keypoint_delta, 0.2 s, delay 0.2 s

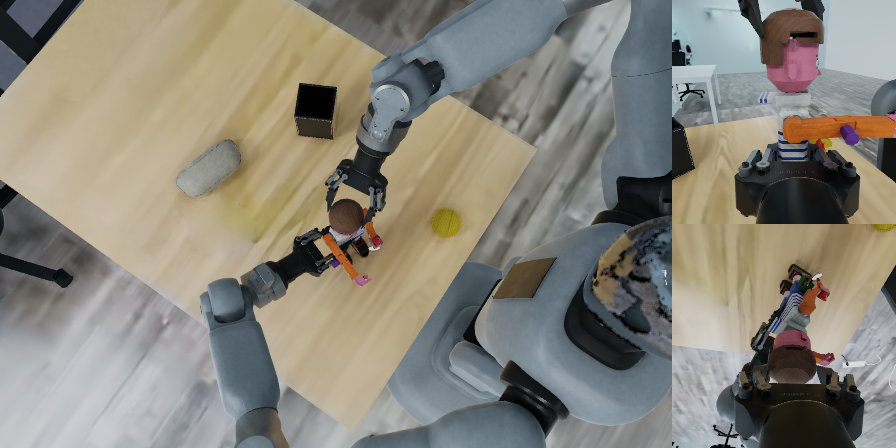R 4 1059 258, -27 82 -51, 89 2 -45, 68. L 7 1200 258, 79 27 56, 58 0 -82, 37. Camera 1356, -1 97 22, 100 1 0

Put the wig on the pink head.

R502502499536501483462499519 L500500500478500531522500470
